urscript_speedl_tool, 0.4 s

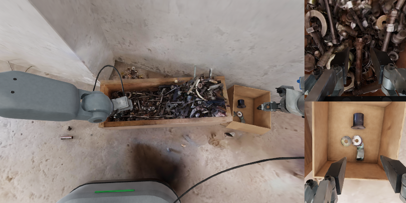R 530 648 149, 10 98 15, 99 -9 -7, 51. L -155 738 169, 9 97 21, 26 18 -95, 30. Camera 868, 0 96 27, 100 0 0

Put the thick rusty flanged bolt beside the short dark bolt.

speedl(in_tool([0.000, 0.000, 0.000, 0.00, 0.00, 0.00]), a=5) # right
rq_move(125) # right
speedl(in_tool([-0.002, 0.001, 0.021, 0.00, 0.00, 0.00]), a=5) # left
rq_move(182) # left
